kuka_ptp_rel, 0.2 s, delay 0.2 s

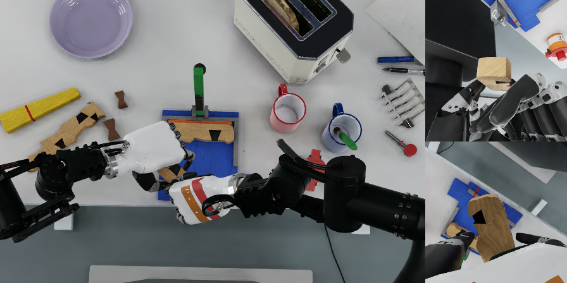R joints 97 -29 -15 101 -132 -8 25, 297 -8 206, 9 2 -100, -54 84 -3, 48, tips -51 99 198, -57 165 213, -54 106 159, -75 108 152, -95 111 146. L joints -59 38 -21 -102 102 -19 -3, 336 35 217, -44 -48 -76, 69 -72 6, 36, tips 34 108 189, 38 177 197, 42 129 142, 58 138 132, 77 145 123. Camera 166 -37 1260, 22 1 -97, 3 -100 0

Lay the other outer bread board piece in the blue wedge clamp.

R: PTP_REL {A1 1.10, A2 -0.67, A3 0.59, A4 0.64, A5 1.09, A6 0.59, A7 0.77}
R: GRIP(53.7)
L: GRIP(0.0)
